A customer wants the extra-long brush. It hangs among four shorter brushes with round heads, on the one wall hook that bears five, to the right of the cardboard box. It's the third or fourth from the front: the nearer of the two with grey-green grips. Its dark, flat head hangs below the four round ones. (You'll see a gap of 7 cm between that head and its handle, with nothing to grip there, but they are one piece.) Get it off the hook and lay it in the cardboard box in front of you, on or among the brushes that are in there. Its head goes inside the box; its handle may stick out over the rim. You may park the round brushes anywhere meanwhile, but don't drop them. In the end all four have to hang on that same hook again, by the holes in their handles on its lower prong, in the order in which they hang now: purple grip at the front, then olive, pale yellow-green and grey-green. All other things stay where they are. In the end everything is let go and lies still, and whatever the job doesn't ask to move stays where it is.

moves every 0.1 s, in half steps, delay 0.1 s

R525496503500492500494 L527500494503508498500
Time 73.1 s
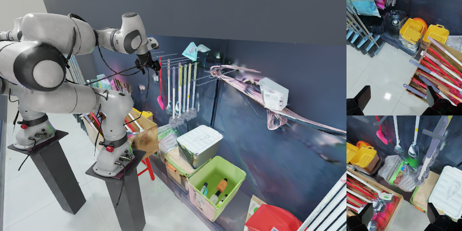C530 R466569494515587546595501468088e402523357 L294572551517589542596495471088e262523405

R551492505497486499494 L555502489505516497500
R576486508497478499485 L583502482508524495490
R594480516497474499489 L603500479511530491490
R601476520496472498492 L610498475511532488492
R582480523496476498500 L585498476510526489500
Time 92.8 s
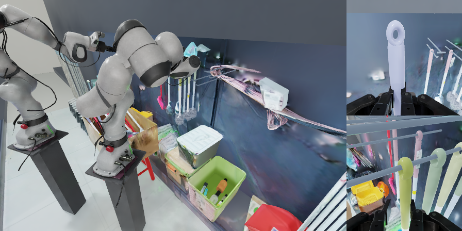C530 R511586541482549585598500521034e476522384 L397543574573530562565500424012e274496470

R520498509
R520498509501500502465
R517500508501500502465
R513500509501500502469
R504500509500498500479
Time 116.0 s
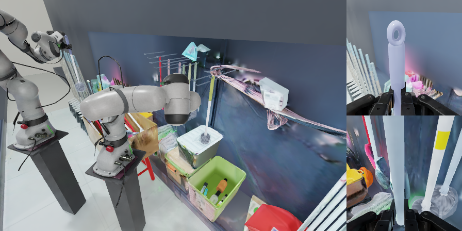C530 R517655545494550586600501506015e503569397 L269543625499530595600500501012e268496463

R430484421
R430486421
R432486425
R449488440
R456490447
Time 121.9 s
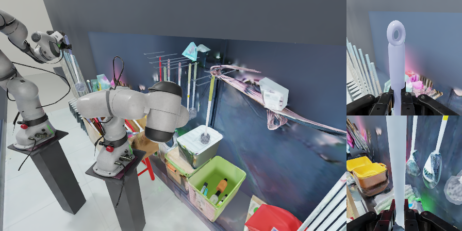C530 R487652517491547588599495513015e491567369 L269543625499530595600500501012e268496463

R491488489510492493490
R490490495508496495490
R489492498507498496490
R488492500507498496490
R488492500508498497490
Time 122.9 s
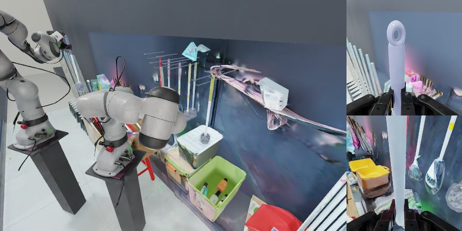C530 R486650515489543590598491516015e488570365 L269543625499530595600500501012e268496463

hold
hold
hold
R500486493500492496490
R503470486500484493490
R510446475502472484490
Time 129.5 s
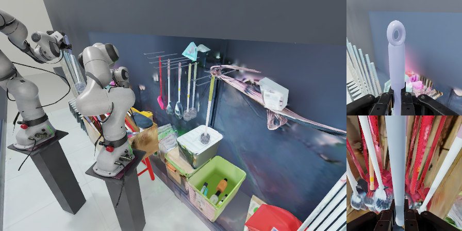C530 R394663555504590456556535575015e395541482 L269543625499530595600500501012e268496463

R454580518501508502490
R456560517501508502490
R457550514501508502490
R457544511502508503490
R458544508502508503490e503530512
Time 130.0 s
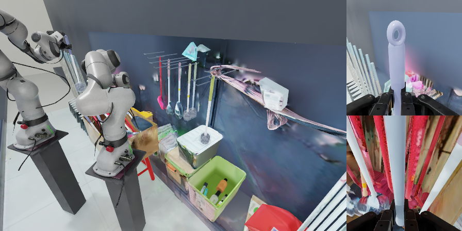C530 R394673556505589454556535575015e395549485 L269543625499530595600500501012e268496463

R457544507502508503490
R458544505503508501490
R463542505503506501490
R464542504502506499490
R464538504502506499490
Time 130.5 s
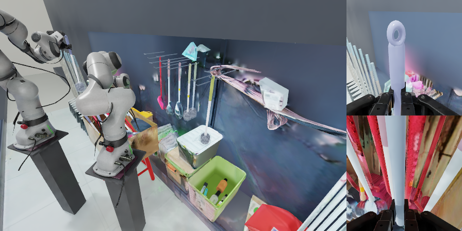C530 R393677557503589454556536575015e396552487 L269543625499530595600500501012e268496463

R464532504502506499490
R466526506502506499490
R466524506503506501490
R464522504503506501490
R469520503
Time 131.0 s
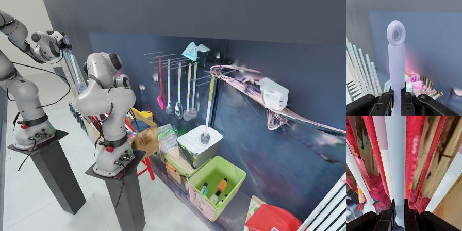C530 R391679557503589455557536574015e395553487 L269543625499530595600500501012e268496463

R479514501
R488510503
R494506502
R497502502
hold
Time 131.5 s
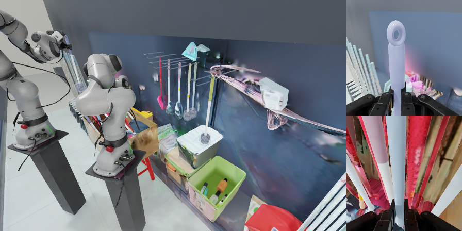C530 R389681557503589455558535573015e395555487 L269543625499530595600500501012e268496463

hold
hold
hold
hold
hold
R501498497500498500514
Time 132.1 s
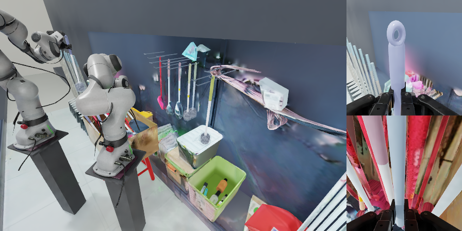C530 R388681557502589455558535573015e395555487 L269543625499530595600500501012e268496463

R501498497500498500511
R501498497500498500511
hold
R503498498
R503498498
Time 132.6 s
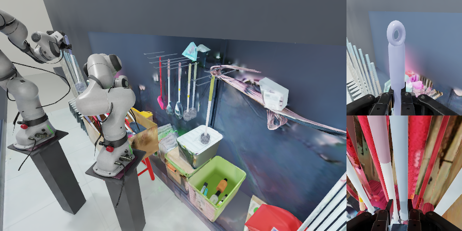C530 R388681557502590456558535573027e395555487 L269543625499530595600500501012e268496463

R503498498
R503498498
R503498498
R503498498
R503500498
R503476508
R501452521
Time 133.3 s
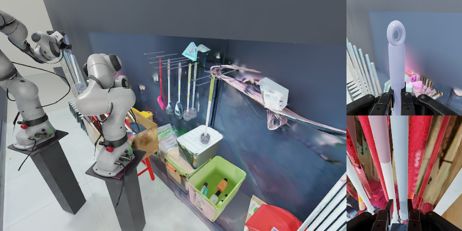C530 R388681558502590456558535574027e395554487 L269543625499530595600500501012e268496463

R499410532506506501500
R496374538512512504500
R494366528522520508500
R492370505528528510500
R491388487534534512500
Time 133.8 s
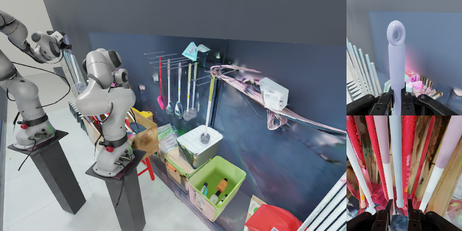C530 R388664567498594466560528575027e396544483 L269543625499530595600500501012e268496463

R492402469536536512500
R493410459538536514500e531350397
R492412455538536514500e538360392
R492410455539536516505
R489406457539536516505
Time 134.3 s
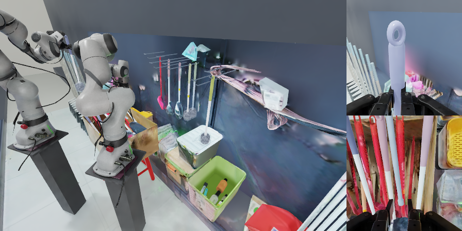C530 R389649569488599493572514568028e399523470 L269543625499530595600500501012e268496463

R487404458540536517505
R488404460540534517500
R492402462540534517500
R497402462539534516500
R502400463539534516500
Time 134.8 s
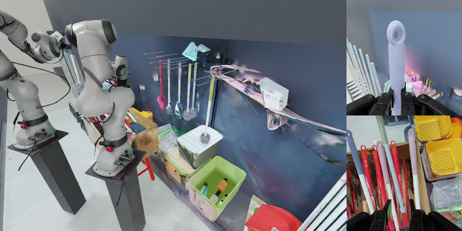C530 R388635567481596520583504556033e405509455 L269543625499530595600500501012e268496463

R504398462540534517500
R511392457540532517500
R516388454541532519500
R527380447541530519500
R536374438541528519500
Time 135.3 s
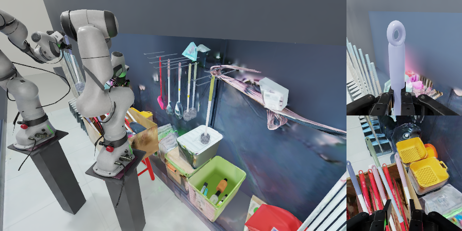C530 R392616563482584552593497536033e416500437 L269543625499530595600500501012e268496463

R552372426538524518500
R565370416534522519500
R580378406527514516505
R594382402520510513505
R591398408515506509500
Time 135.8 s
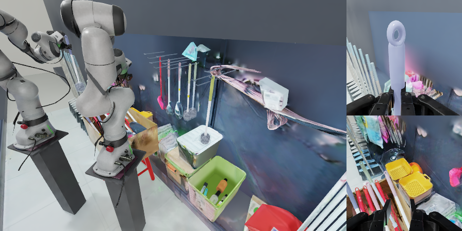C530 R404598553485572568597498523036e428496419 L269543625499530595600500501012e268496463

R579412416512500504500
R567426423508496502500
R543444441506494501500
R544448446504494500500
R548448445504494500500
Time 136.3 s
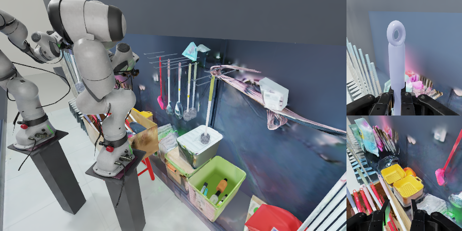C530 R421585540485567573598501520038e433500391 L269543625499530595600500501012e268496463

R557444442503494498500
R547450451503496498500
R549450447506496498500
R550450444505496497500
R559450440505496497500e452554403
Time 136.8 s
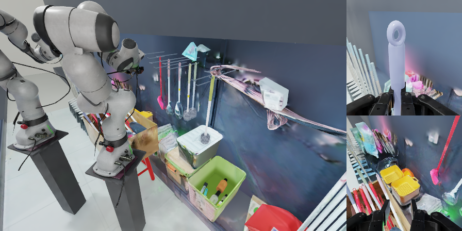C530 R431579532484565574598502520038e431506376 L269543625499530595600500501012e268496463

R551456450505496497500
R556456447505496497500
R559458443506496498500
R568458439
R556464447
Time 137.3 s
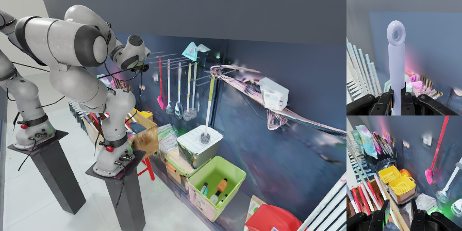C530 R442573524483563575598502521038e425513364 L269543625499530595600500501012e268496463

R558464446
R560468442505498497500
R570468438
R559472448e453534468
R562472445
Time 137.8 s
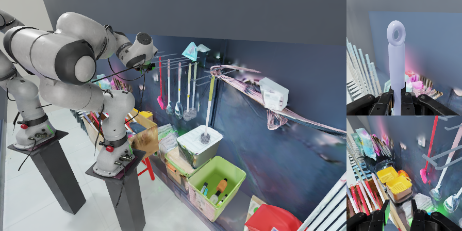C530 R452569516483562577598502521038e421519357 L269543625499530595600500501012e268496463

R566474443502498496500
R577472438502498496500
R566472451
R569472448503498498500
R571476445502498496500
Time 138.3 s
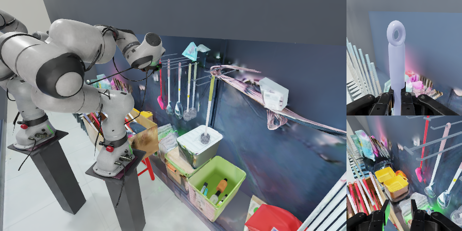C530 R464567506482559579598502521038e415524353 L269543625499530595600500501012e268496463

R581478438502500496500
R570480446
R571482445502500496500
R575486442
R584488434502498496500
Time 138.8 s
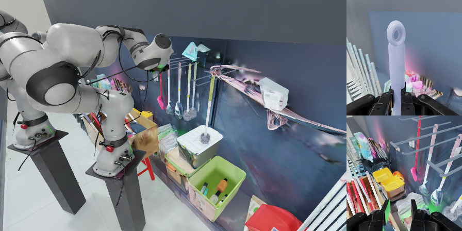C530 R476567498482557580598502520038e413526351 L269543625499530595600500501012e268496463

R573488443
R576490441
R580496439498498497500
R589500435
R579500445496500498500
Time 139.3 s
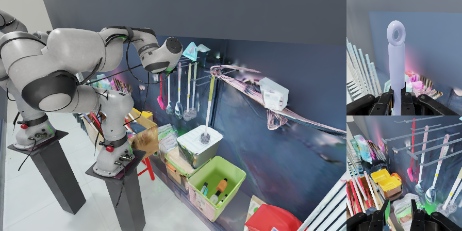C530 R487567488482553583598501521038e413527351 L269543625499530595600500501012e268496463

R582502442
R584504439495500496500
R593506430495498496500
R580502439
R582502440496498498500
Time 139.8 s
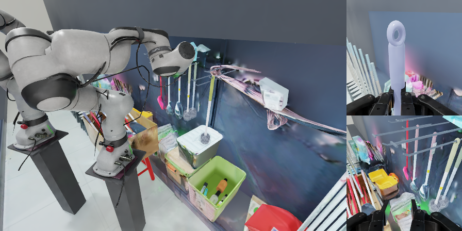C530 R499568479482551584598501520038e416526351 L269543625499530595600500501012e268496463

R584500441
R592502436496498498500
R577500446
R580500444495498496500
R582502440495498496500
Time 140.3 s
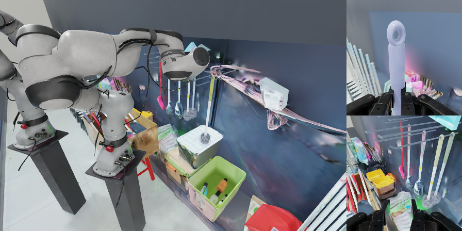C530 R511570471482549585598501520038e421525351 L269543625499530595600500501012e268496463

R591504432495498496500
R578502440495496496500
R580500439496496498500
R584500439495496496500
R593502433495498496500
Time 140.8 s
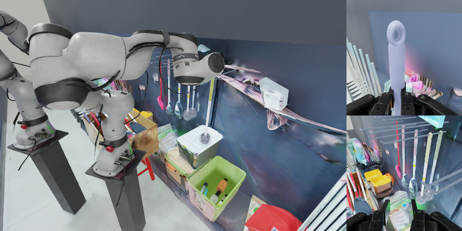C530 R523572462482547586598501520038e428525351 L269543625499530595600500501012e268496463

R579500442493498497500
R583500451493498497500
R590504459493496497500
R604506462492496495500
R588504467492496495500
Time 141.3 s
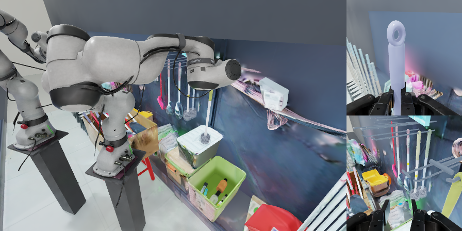C530 R536574456482545587598501520038e438527352 L269543625499530595600500501012e268496463

R590504480492498495500
R591504489492498495500
R593506493491498497500
R588504493490498495500
R569502501491498494500
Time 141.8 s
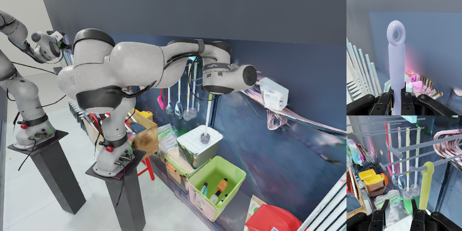C530 R550578458481544588598502520038e451529355 L269543625499530595600500501012e268496463

R553500504491498494500e545504521
R540498503491498494500
R536496501492500495500
R535494499495502496500
R537492498495504496500
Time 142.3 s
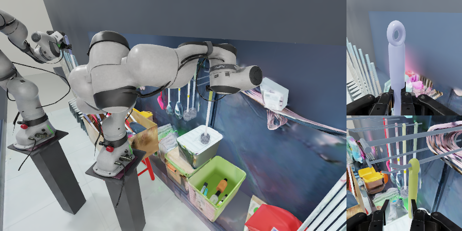C530 R554581462479546586597502523038e459530358 L269543625499530595600500501012e268496463

R537492498495504496500
R537490498497504495500
R538490499497504495500
R536488496497504495500
R532486491497504495500
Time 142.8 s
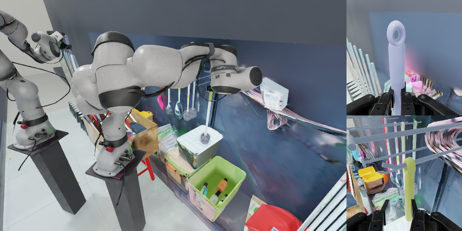C530 R555582464478546586597502523038e461530359 L269543625499530595600500501012e268496463

R532484487497506495500
R530484483497506495500
R530484483497506495500
R528484484497504495500
R524484485498504497500
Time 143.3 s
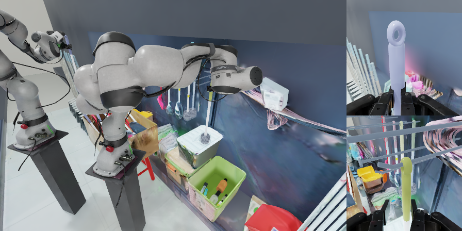C530 R557582464480547586597501522038e462530359 L269543625499530595600500501012e268496463

R516486492
R506490498
R498494504
R493496504
R495498503
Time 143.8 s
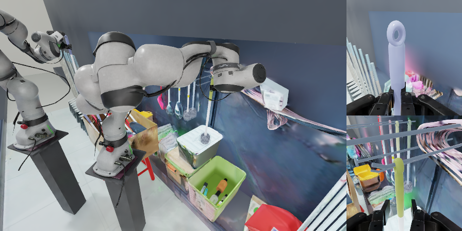C530 R560581463482548586598500521038e462530359 L269543625499530595600500501012e268496463

R496498500
R496500498
R496500498
R496500498
R496500498
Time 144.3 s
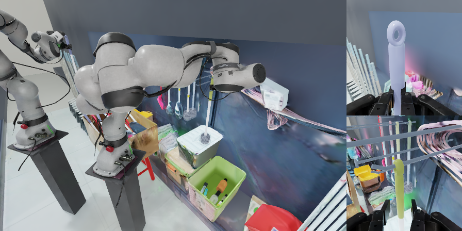C530 R560581463482548586598500521038e462531359 L269543625499530595600500501012e268496463

R496500498
R496500498
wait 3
R494512520
R488526544
R485534557
R487540568
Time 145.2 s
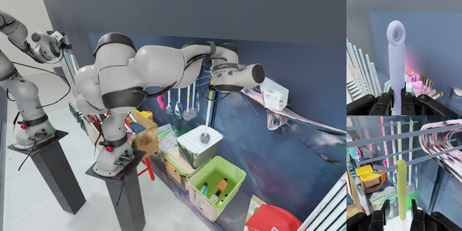C530 R557582466480548586597501523038e463531359 L269543625499530595600500501012e268496463

R495532551
R502524532
R509518513
R512514507499506498500
R510514505499506498461
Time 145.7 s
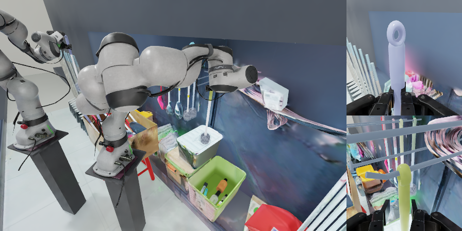C530 R556585472480548585597500523038e464531361 L269543625499530595600500501012e268496463

R508512505500504500461
R503510505500502500465
R503506505500502500475
R500502504500500500483
R500502504500500500483
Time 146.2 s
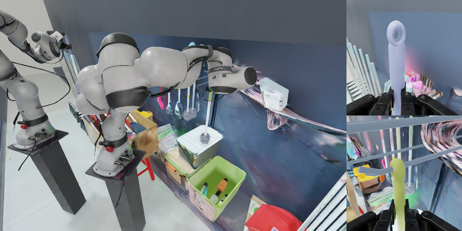C530 R557586472481548586598500521016e464531360 L269543625499530595600500501012e268496463

R499502503500500500483
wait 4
R500494500
R502486499
R490486488 L526500500500504500490
R478484476 L553500497500508500490
R473482472 L581500496500514500490
R468480468 L597502492500516500490
R466476470 L602504489499518498490
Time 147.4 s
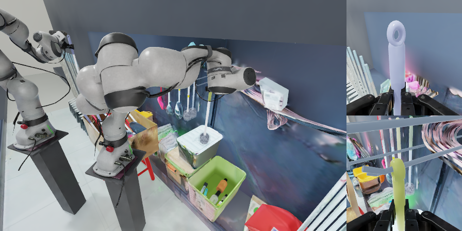C530 R556586471482548586598501520016e463531360 L277542625503530595600501496012e268496464

R472476475 L573506488499514498490
R471474478 L572508487499514498490
R471474478 L576510485498514497490
R468474476 L589510483498516497490
R470476476 L576510482498514497490
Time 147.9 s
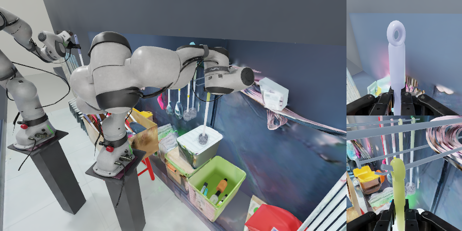C530 R553584468483548586598500519016e459530357 L292542624512529595599501487012e269496464

R467480474e465492487 L580510480498514497490
R463482472e462492486 L583510477498516497490
R458484468 L594510475498518497490
R462486470 L576510477498514497490
R463486469 L576510475498514497490
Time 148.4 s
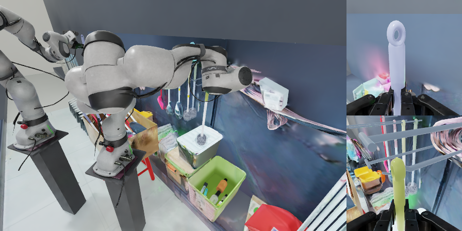C530 R550583465483547586598500519016e455530356 L308542622521529593597502478012e270496465

R463486469 L580510472498516497490
R461484468499494498490 L591510468498518497490
R464484473498494497490 L574510471498514497490
R453484471498492497490 L575510468498514497490
R439484472498492497490 L578510466498516497490
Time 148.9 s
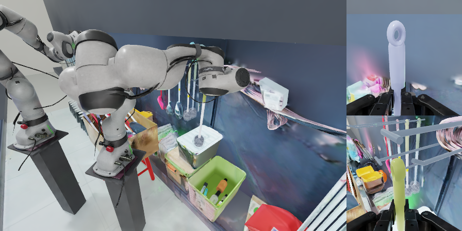C530 R545583462483547586598502519016e449529354 L324542619530529591595502468012e270496466

R428486470498490497490 L588510463498518497490
R437488472500492496490 L571510466498514497490
R431488492500492496490 L570510464496514498490
R424488515500492496490 L574510460496516498490
R415486534500492496490 L585508455496518498490
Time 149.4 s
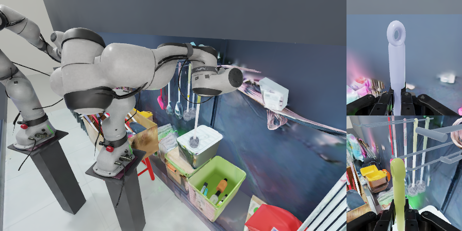C530 R535584460480548585598502521016e442528352 L338542614538529588591502459012e271496466

R431484533501494494490 L569510460496514498490
R436482541e460510483 L570510457496514498490
R439480549e465512482 L572512453496516498490
R434478559 L581512448496518498490
R445478547 L566512455496516498490
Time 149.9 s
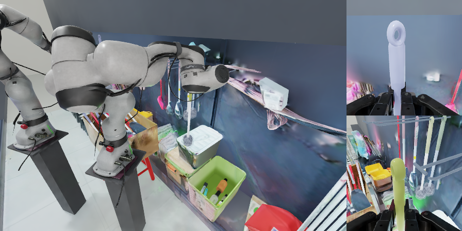C530 R523585470478550584597500525016e438527352 L352542607547529583587502450012e272496467

R442478547 L565512453496514498490
R440476548504504500490 L567512449496516498490
R434476557506504501490 L576512441496518498490
R444476546 L563510450496514498490
R442478547 L561510447496514498490
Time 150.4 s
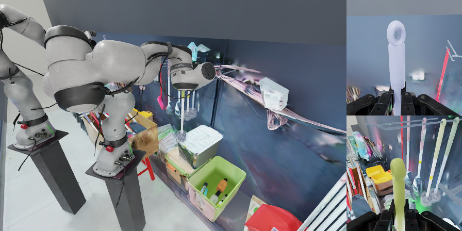C530 R513585480478550584597501525016e436527351 L366542599555529578582502442012e273496467

R439476549 L563510443496516498490
R433476555 L570512436496518498490
R443476544 L557512444496514498490
R442478547 L559512443494514499490
R442476550 L562510441496516498490
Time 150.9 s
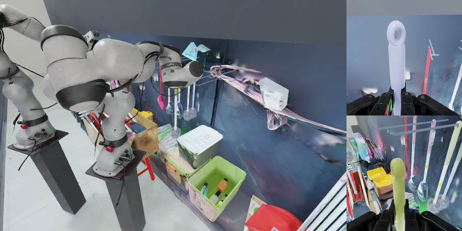C530 R503585490478550584597501524016e436526352 L378542591562529573576502435012e273496468

R434476559 L569510434494518499490
R444476550 L555510445494514499490
R441476552 L555510445494514499490
R442476554 L560510445494514499490
R440474555 L563510443494516499490
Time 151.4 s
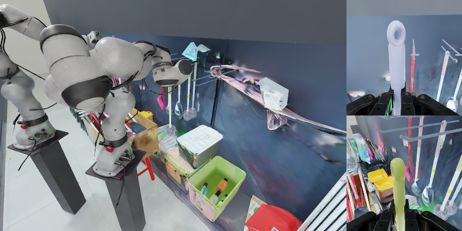C530 R494585499479550584597501524016e437526352 L388542582568529568570502429012e274496468

R445474552 L559510448494514499490
R460476549 L540508467496510498490e512500500
R476476544 L521504484497504499490
R486476540 L508502497
R492478536
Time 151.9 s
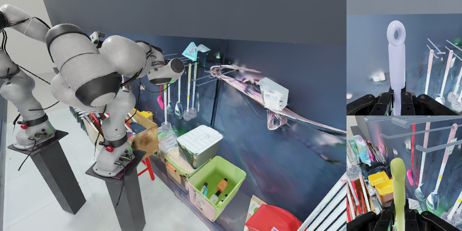C530 R486585508479549585597500524016e442525354 L397543574572530562565501424012e275496468

R498482530
R500486526
R504486524
R506486525
R506486525
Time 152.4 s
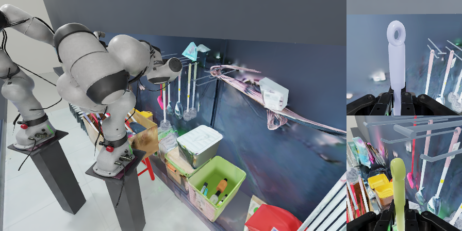C530 R483584513479548585597500524016e446524356 L397543575572530562565501424012e276496468

R509486521
R511484514
R514484510
R514482507
R512482507
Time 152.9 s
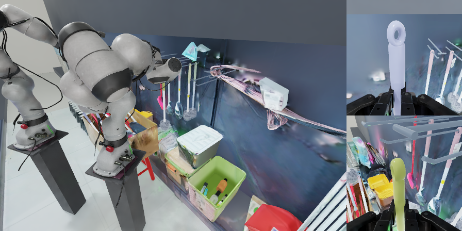C530 R483585514479548585597500524016e448524358 L397543575572530562565500424012e276496468

R512482507
R509484506
R503490505
R499496503
R496498500
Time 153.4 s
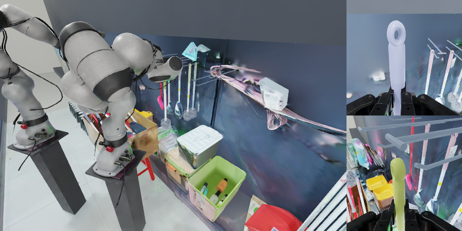C530 R485582515480548586597500523016e449524358 L397543575572530562565500424012e276496468

R496500498
R496500498
R496500498
R496498498
hold
hold
